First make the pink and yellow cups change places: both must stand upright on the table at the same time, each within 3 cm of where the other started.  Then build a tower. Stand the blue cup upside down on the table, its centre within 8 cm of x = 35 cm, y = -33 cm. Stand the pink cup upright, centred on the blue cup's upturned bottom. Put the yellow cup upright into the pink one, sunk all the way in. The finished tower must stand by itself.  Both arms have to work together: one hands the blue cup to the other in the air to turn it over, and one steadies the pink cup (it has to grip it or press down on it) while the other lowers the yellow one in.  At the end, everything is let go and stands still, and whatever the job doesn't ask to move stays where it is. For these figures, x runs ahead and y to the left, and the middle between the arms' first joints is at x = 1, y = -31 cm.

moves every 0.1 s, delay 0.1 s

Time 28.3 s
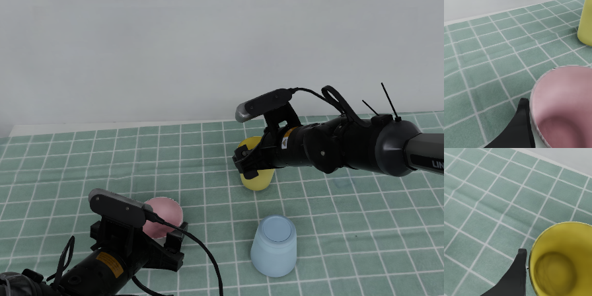C547 R510624364465573558586500551075 L472627332536548580591500459073

R502485500500499499489 L502493499499501501486
R506471498500500499489 L504481499
R521455485498498497490 L521467499501506500490
R536443474497497496490 L538459500503510499490
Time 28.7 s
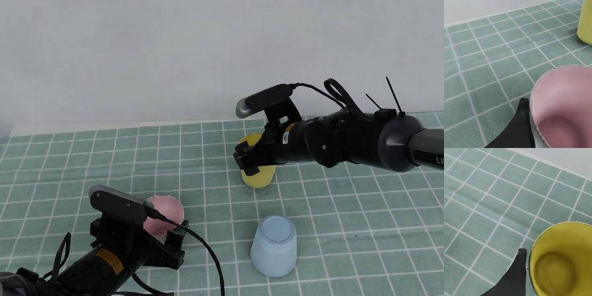C547 R512618363466574558586499552075 L474623332538548579590500457073

R545442460496493495490 L552456497504514498490
R546450448494491496490 L557456493504515498490
R540457437494488498490 L559458488503516498490
R534460431494485499490 L561461484502516499490
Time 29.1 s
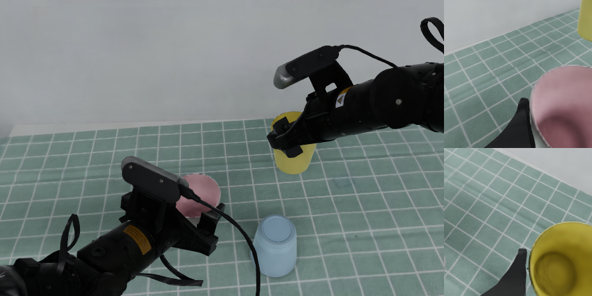C547 R527598351464577553581497558075 L493609331552544574582500443073

R527462426496482501490 L561472483499515501490
R521463423497480502490 L561482483497515503490
R513467420500479504490 L548492487496512504490
R508470419502478505490 L536501490495509505490
